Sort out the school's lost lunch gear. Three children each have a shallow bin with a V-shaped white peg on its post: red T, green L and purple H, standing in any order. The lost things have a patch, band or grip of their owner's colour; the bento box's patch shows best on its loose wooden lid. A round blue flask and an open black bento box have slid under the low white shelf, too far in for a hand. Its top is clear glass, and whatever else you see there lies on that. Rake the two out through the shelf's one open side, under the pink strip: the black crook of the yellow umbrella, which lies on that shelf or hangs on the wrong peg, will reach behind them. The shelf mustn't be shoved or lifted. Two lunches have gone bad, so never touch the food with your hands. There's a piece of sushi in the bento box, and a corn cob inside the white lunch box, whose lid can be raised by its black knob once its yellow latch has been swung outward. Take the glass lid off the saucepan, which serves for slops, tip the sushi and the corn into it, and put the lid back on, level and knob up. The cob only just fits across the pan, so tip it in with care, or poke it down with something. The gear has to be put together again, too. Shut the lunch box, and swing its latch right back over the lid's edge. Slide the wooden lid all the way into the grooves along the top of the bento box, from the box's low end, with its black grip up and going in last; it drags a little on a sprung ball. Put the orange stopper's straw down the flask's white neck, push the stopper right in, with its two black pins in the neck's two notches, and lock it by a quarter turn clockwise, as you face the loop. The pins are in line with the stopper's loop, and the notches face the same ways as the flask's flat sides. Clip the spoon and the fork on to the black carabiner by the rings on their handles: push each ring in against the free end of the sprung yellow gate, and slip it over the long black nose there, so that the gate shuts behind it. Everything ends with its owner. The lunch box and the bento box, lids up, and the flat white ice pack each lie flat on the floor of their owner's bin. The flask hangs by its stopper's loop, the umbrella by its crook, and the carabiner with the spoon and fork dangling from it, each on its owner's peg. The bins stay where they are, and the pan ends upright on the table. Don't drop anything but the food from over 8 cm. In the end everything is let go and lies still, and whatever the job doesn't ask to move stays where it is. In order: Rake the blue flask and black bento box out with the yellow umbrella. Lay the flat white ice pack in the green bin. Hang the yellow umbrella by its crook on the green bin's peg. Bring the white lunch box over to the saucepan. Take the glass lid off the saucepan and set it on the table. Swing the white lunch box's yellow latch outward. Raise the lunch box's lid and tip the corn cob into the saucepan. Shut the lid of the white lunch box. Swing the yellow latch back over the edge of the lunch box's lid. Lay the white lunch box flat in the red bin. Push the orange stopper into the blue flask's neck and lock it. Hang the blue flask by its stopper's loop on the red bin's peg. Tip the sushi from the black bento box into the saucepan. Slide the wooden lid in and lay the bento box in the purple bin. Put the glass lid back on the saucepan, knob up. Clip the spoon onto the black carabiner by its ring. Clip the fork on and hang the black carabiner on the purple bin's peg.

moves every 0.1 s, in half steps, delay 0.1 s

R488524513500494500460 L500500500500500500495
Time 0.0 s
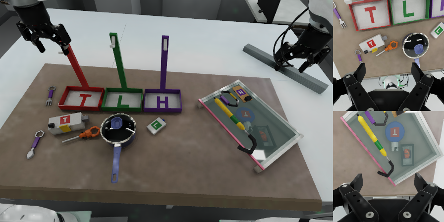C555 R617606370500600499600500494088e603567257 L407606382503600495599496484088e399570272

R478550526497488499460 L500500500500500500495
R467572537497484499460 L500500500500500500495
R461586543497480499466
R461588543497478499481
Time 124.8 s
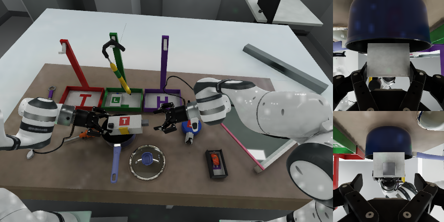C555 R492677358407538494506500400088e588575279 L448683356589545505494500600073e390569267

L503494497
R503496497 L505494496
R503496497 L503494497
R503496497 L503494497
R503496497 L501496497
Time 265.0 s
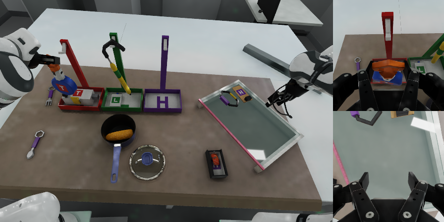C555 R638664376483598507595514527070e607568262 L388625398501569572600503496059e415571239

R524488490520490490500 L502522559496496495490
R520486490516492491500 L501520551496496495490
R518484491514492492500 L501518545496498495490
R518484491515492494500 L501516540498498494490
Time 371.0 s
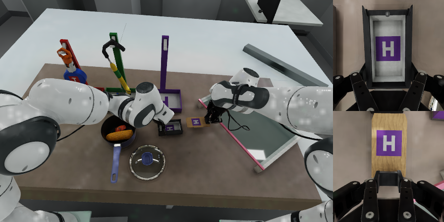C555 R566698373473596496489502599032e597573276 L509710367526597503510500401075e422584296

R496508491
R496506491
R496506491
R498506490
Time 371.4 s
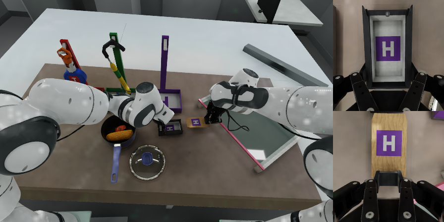C555 R566699374473596496489501599032e597573276 L509710367526597503510500401075e422584296

R498506490
R499502492
R500496494
R501494497
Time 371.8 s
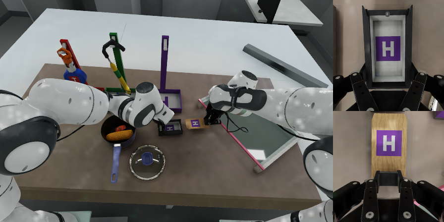C555 R565701373474596497489500599032e596573276 L509710367526597503510500401075e422584296

R501492497
R501492497
R503494497
R503496497
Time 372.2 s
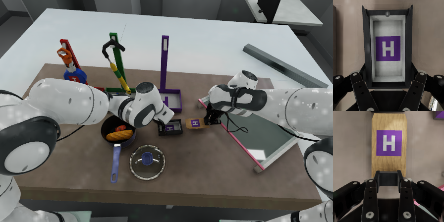C555 R565700373474596497489500599032e596573275 L509710367526597503510500401075e422584296

hold
hold
hold
hold
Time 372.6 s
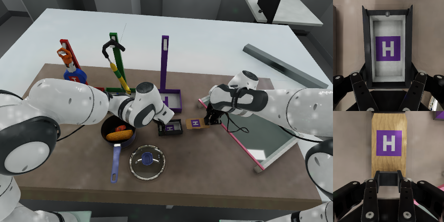C555 R565700372474596497489500599032e596572275 L509710367526597503510500401075e422584296

hold
R489502500
R478504498497498499490
R471504497
R464504497
R471504499
R475504501
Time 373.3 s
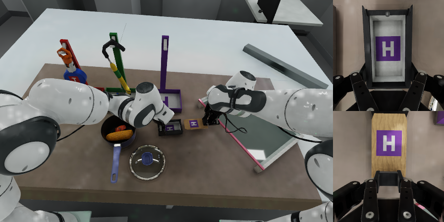C555 R562700371474596497488500599032e596572275 L509710367526597503510500401075e422584296

R477504503
R478506504
R478506504
R478506504
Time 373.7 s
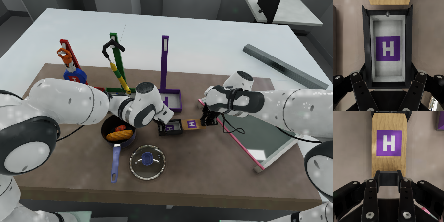C555 R560700371474596496488501599032e595572274 L509710367526597503510500401075e422584296

R481506507
R484506509
R487506510
R489506511
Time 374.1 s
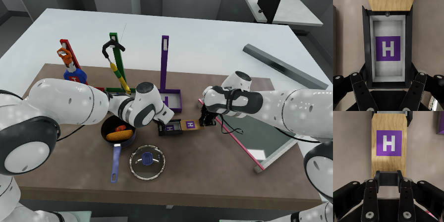C555 R558700370474596496488501599032e595572274 L509710367526597503510500401075e422584296

R491506510
R491506510
R491506510
R491506510
R496506510
R497506510
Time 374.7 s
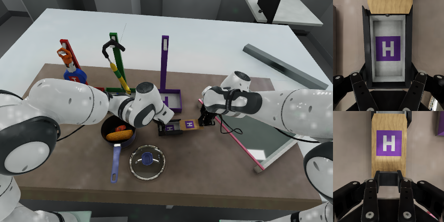C555 R557699370473596496489501599032e595572274 L509710367526597503510500401075e422584296

R501506508
R503506507
R504504505
R505502502
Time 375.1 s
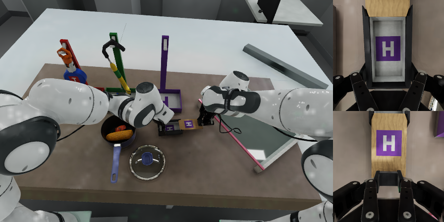C555 R556700371473596496488501599032e594573276 L509710367526597503510500401075e422584296

R506498500
R506496500
R506496498
R504496499
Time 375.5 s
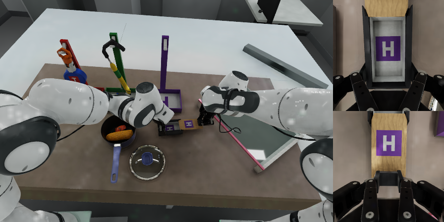C555 R556701372474597496488501599032e594573276 L509710367526597503510500401075e422584296

R503498497
R503498497
R503498497
R503498497
R503498497
R503498497
R503498497
R503498497
R501498497
R500498496
R500500496
R500502496
R500506494
R500508494
R500510494
R498512494
R494510496
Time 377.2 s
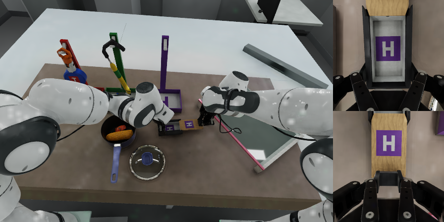C555 R557701371474597496488501599032e594573276 L509710367526597503510500401075e422584296

R490510497
R482510499
R475512497
R464512495501500504490
R457514494
